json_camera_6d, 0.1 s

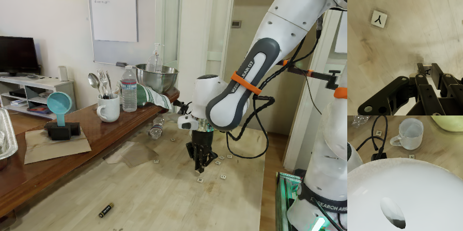R 97 197 804, -3 93 37, 67 29 -68, 17. Camera 518, 5 -92 -38
{"arm": {"position": [0.097, 0.197, 0.804], "rotation": [0.739, -0.224, 0.636, 0.673, 0.291, -0.680], "gripper": 0.017}}

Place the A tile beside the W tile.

{"arm": {"position": [0.105, 0.196, 0.800], "rotation": [0.525, -0.304, 0.795, 0.850, 0.240, -0.470], "gripper": 0.000}}
